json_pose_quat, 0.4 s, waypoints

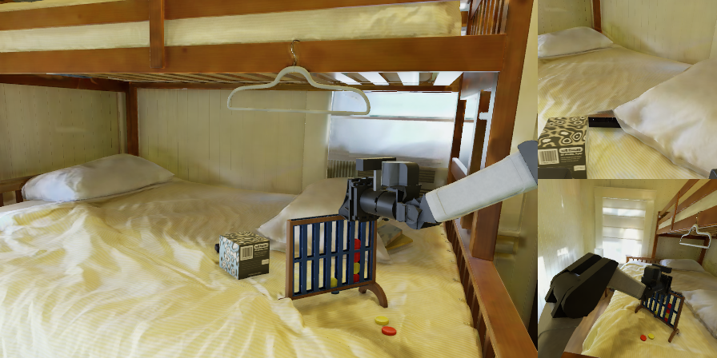R 602 -169 230, 93 -35 -9, -35 -93 2, 28. Camera 106 600 482, 70 -69 -19, -70 -72 3
{"arm": {"position": [0.602, -0.169, 0.230], "rotation": [0.128, 0.727, -0.127, 0.662], "gripper": 0.028}}

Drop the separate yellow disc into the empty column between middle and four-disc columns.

{"arm": {"position": [0.602, -0.168, 0.234], "rotation": [0.130, 0.724, -0.126, 0.665], "gripper": 0.048}}
